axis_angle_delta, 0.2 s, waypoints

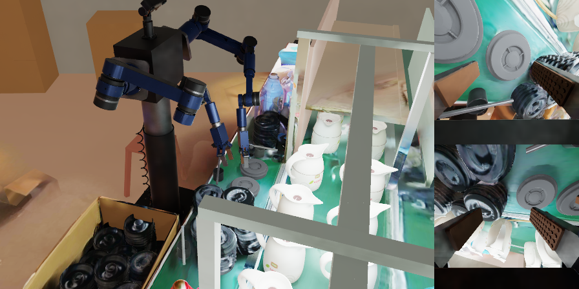R 374 -103 218, 40 -20 -89, 1 98 -22, 71. L 416 27 116, 21 -35 -91, 43 -81 41, 75. Base. Camera 820 -1443 1283, -29 77 -56, 94 35 0

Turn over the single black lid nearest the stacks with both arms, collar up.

right position: -0.2 0.7 -0.7; rotation: 0.57 0.01 -0.82 2.3; gripper: 7.1
left position: 0.4 -0.5 -0.8; rotation: -0.32 0.87 -0.37 0.6
base: 0.0 0.0 0.0
